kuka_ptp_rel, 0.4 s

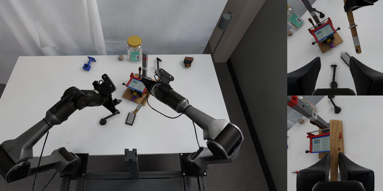R joints 27 85 -67 -27 49 89, 323 -97 224, 60 10 -79, -42 -80 -42, 14. L joints -32 69 -63 -4 49 20, 245 80 274, 46 -44 -77, -80 -58 -15, 56. Camera -142 -38 951, 50 -1 -87, -1 -100 1

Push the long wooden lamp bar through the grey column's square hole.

R: PTP_REL {A1 7.36, A2 -3.61, A3 -0.74, A4 -5.14, A5 -1.09, A6 7.16}
R: GRIP(0.0)
L: PTP_REL {A1 -10.40, A2 -3.47, A3 1.83, A4 12.80, A5 3.87, A6 -17.69}
L: GRIP(56.4)
